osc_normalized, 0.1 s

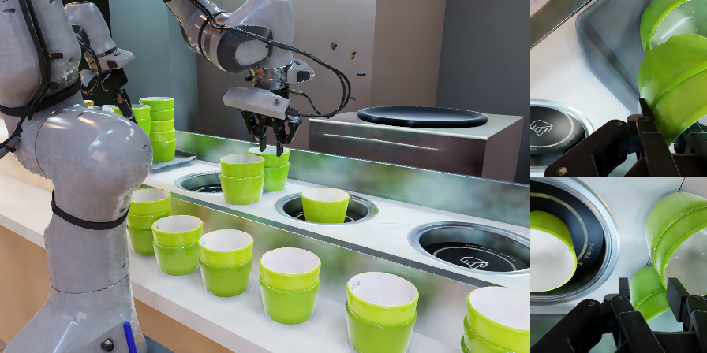R 487 -314 137, 31 23 -92, -22 96 16, 40. L 477 197 155, 36 -4 -93, 56 81 18, 17. Camera -308 -920 345, 76 60 -27, 62 -79 0

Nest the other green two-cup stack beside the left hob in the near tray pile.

[-0.006, 0.014, 0.001, 0.000, 0.000, 0.000, 0.09, 0.002, 0.023, -0.001, -0.002, 0.000, -0.008, 1.00]
